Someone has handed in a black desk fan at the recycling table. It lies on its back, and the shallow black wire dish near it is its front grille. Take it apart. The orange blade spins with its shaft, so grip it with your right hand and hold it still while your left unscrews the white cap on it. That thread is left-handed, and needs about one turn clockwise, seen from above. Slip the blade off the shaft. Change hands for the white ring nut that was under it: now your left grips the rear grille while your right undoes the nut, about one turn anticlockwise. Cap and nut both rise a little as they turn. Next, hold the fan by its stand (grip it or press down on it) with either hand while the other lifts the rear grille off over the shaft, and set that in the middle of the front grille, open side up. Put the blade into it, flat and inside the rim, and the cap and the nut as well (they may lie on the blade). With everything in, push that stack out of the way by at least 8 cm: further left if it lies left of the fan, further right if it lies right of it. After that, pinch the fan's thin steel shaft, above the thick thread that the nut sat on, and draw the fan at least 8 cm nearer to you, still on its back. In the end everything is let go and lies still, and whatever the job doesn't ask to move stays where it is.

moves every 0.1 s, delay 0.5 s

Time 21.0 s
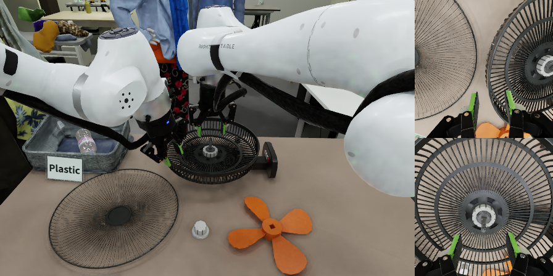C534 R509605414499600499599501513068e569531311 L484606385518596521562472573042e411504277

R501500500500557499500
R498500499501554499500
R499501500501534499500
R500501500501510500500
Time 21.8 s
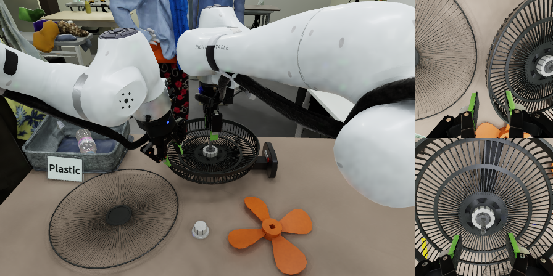C534 R509605414500600499516499401068e567531309 L484606385518596521562472573042e411504277

hold
hold
hold
R499511500500508500500 L503510502
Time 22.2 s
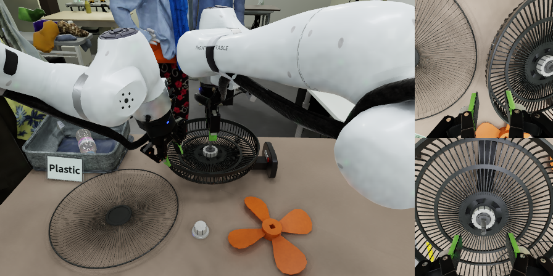C534 R509605414500600500512500401068e566531308 L484606385518596521562472573042e411504277

R499522500500515500500 L505521504
R499528501500515500500 L506526505
R499522501500512500500 L505521504
R499514501500510500500 L504513502
R499507500500505500500 L503507500
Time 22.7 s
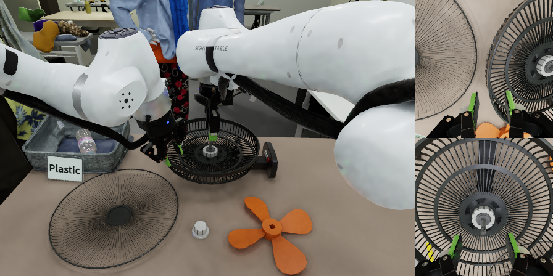C534 R509606414500600500509500400068e566531308 L484606385518596521562472573042e412504278

R499508500500504500500 L501503500
R499508500500505500500
R500509501500505500500
R499508501500505500500
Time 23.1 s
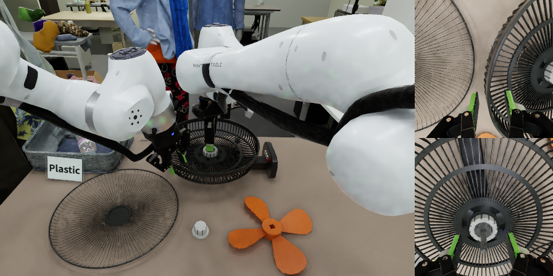C534 R509616414500600500487500401068e564533308 L486616387518596521562472574042e415505283

R499507501500505500500
R499507500500504500500
R499508500500504500500
R500505500500502500460 L500500499500500500460
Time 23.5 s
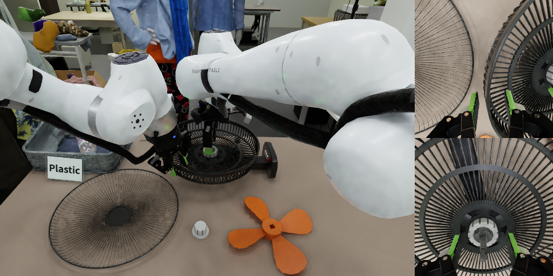C534 R509619414500600500481500402068e563533308 L487617387518596521562472574042e416506284

R500502501500500500460 L500500499500500500460
R499499500500500500460 L500500499500500500460
R499499501500500500460 L500500500500500500470
R499500500500500500460 L500500500500500500479
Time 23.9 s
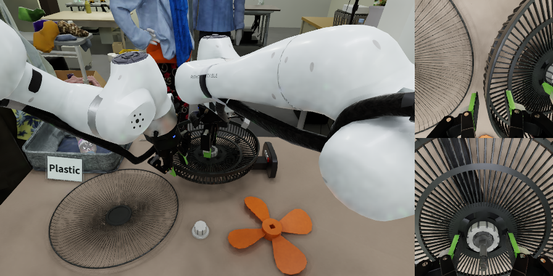C534 R509622414500600499474500404068e562534308 L487617387518596521562472573042e416506284

R499500500500500500460 L500500500500500500489
R499500500500500500460 L502499500500501500492
L502499499500501500492
L502499499500501500492
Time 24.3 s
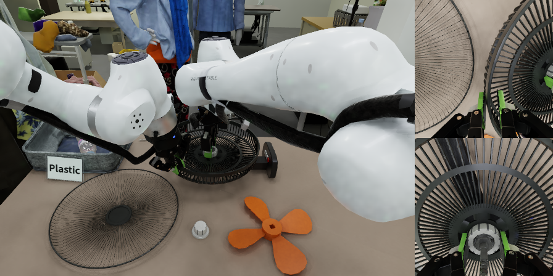C534 R509622414501600500473500404048e562534308 L486617387518596521562472573016e416506284

L502499499
R499500500500476500490 L502499499
R499499500500452500490 L502499499
R499499500499446501490 L502500499
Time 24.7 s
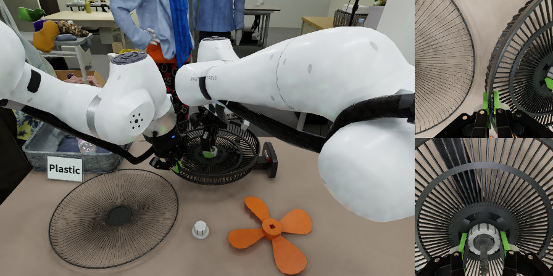C534 R509622414501600500473500404047e563534309 L486617387517596521562473574008e415506284

R499499500499447501490 L502500499
R500499500500446501490
R500499500500446501490
R499499500500446501490
R500499500500446500490
R500499500500446500490
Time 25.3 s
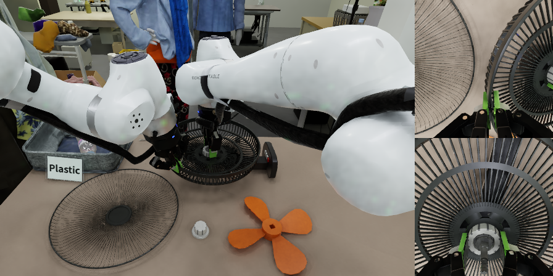C534 R509622414501600500548499413047e564534310 L486617387518596521562473573008e415506284

R500499500499447501490
R499499500499447501490
R499499500500446500490
R500499500500446500490
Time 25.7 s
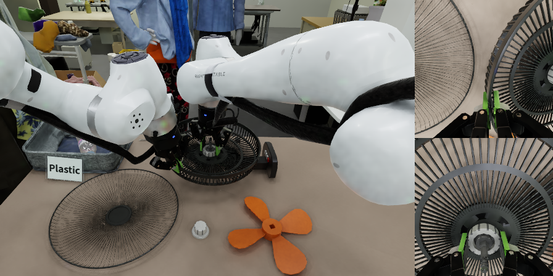C534 R509622414501600500597499477047e567534312 L486617387518596521562473573008e415506284

R500499500500447501490
R499499500500447501490
R500499500501446500490
R500500500500470500515
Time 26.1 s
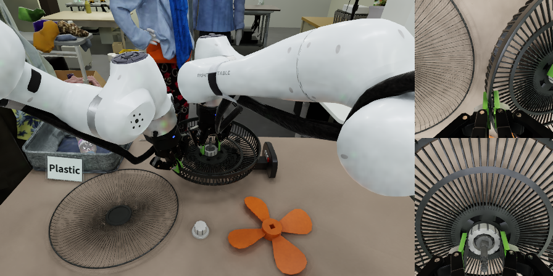C534 R509621414501600500583499556047e570534314 L486617387518596521562473573008e416506284

R500500500500494501515
R499500500500524501515
R500500500500547500507
R501499501501553499500
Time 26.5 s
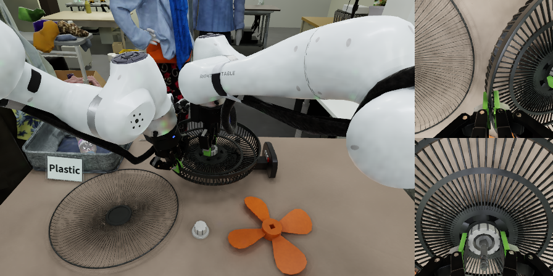C534 R509621414501600500525500597047e572533315 L486617387518596521562473573008e416506284

R499499500500553499500
R500499500500553500500
R501500501500553500500
R501500500501553499500
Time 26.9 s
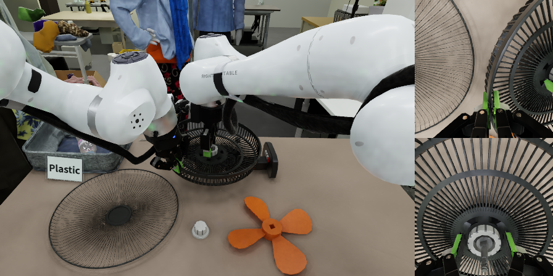C534 R508621414499600499535501594062e572533315 L487617387518596521562473573008e416506284

R500500499501553499500
R500500499500554500500e499498497
R502500500500554500500e499498498
R502499501500531500460
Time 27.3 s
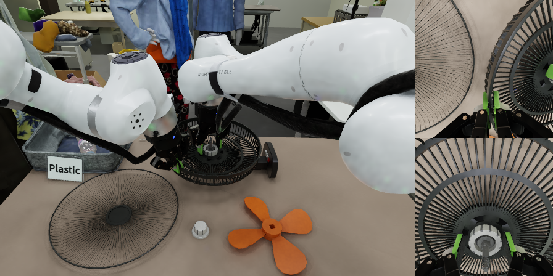C534 R509621415500600499593501537061e570534314 L487617387518596521562473573008e416506284

R501499499501508500460
R500500499500500500460
R499500501501500500460
R499500501500500500460
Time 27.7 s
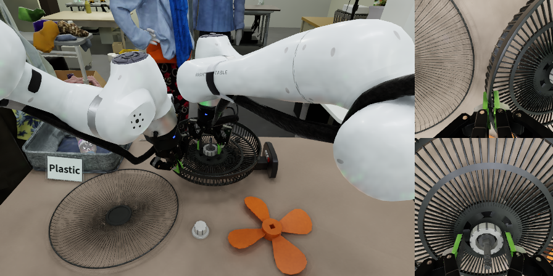C534 R508621414500600500591500458061e568534313 L486617387518596521562473573007e416506284

R500500501501500500460
R500500501500476500490
R500499501500452500490
R499499502500446501490
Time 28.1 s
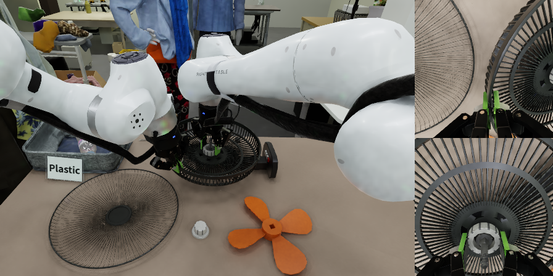C534 R509621414500600499582499443047e568533312 L486617387518596521562473573007e416506284

R499499502500446501490
R499499502500446501490
R499499502500446501490
R498499502500446501490
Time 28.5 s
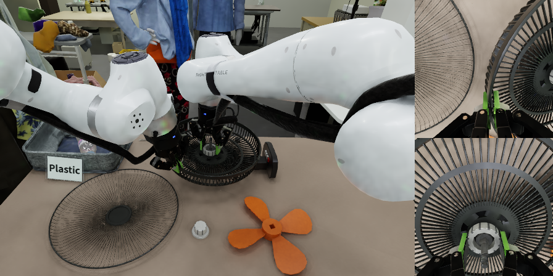C534 R509621414501600500597499476047e568534313 L486617387518596521562473573007e416506284

R498500501501446501490
R498500501501447501490
R498500501500447501490
R498497501500470501490
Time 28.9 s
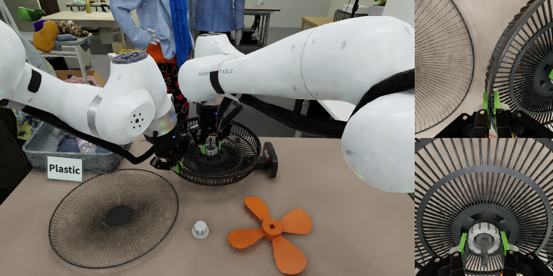C534 R509620414501600499583500556047e571533315 L486617387518596521562473573007e416506284

R498494501500494501490
R498495500
R498495500
R498497500
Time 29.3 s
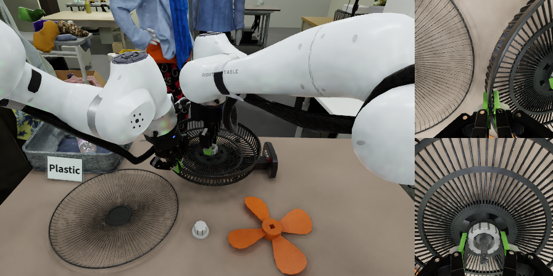C534 R509620414501600500525500597047e573533316 L486617387518596521562473573007e416506284

R498498500
R498498500
R498498500
R498498500
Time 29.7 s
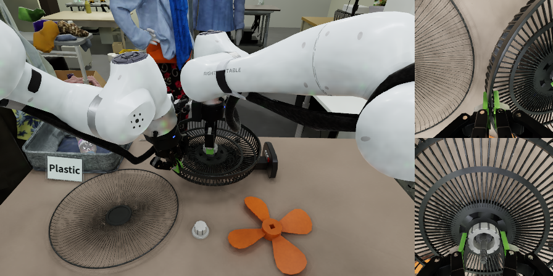C534 R509619415500600499510501599047e574533316 L486617387518596521562473573007e416506284

R498498500
R498486500
R498474500
R500465499
R504469497
R511476496499506499490
R520480492499513499490
R530487489500516500490
R534494486500515500490
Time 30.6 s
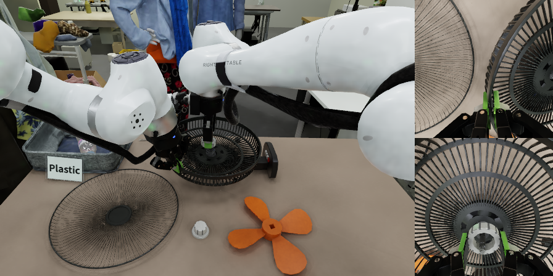C534 R508612415499600500510500600047e574532315 L487617387518596521562473573007e416506284

R535501486500515500490
R534502486500515500490
R534501486500515500490
R535500485500515500490
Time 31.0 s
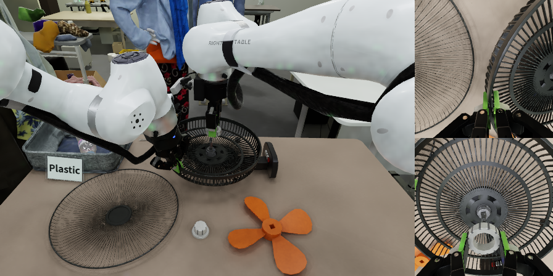C534 R513602413500600500523500597047e577528313 L487617387518596521562473573007e416506284

R534500486500515500490
R534501487500516500490
R534502486500516499490
R534502486500515500490
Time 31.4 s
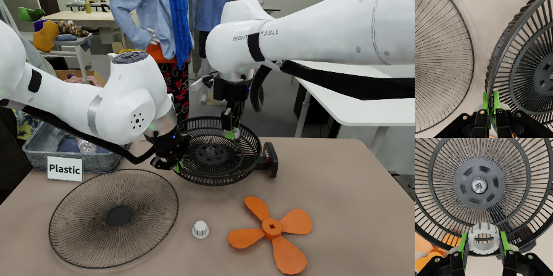C534 R526601408500600500545500589047e584518305 L487617387518596521562473573007e416506284

R533504486500515500490
R533506486500515500490
R532512487500515500490
R530515487500515500490
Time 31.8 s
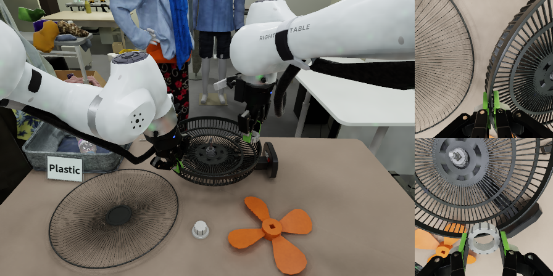C534 R540600403500600500565500576047e590511297 L487617387518596521562473573007e416506284

R528520488500515500490
R525522489500515500490
R523526490500515500490
R522527490500515500490
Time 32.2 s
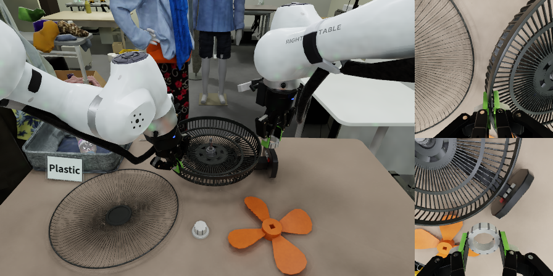C534 R553602399500600500581500559047e596507291 L487617387518596521562473573007e416506284

R520527490500515500490
R520527491500515500490
R520528491500515500490
R517526493500514500490
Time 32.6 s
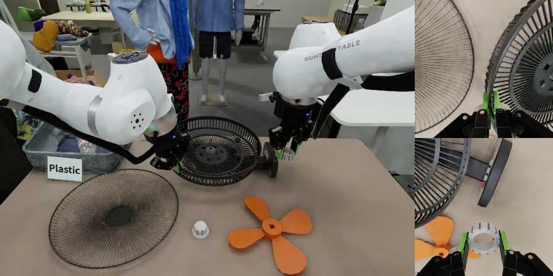C534 R564611395500600500592500538047e599506287 L486617387518596521562473573007e416506284

R510518495500509500490
R507514496499507500490
R507514496499508500490
R509516497500507500490
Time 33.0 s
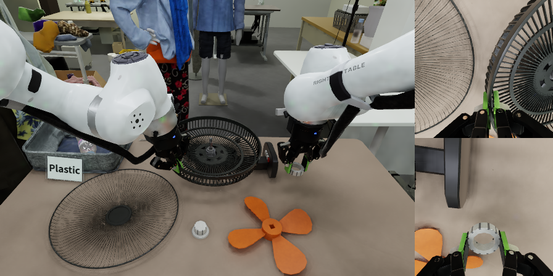C534 R574624391500600500599500513047e600505287 L486617387518596521562473573007e416506284

R506513497500506500490
R504507497500504500490
R503506498500504500490
R503508498500505500490
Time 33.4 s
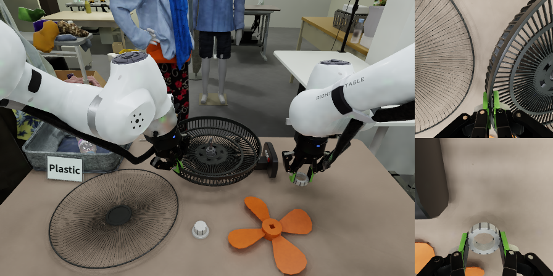C534 R577630390500600500600500499047e600506289 L486617387518596521562473573007e416506284

R503509498499506499490
R502508498499506499490
R502507498500506500490
R502505499500504500490
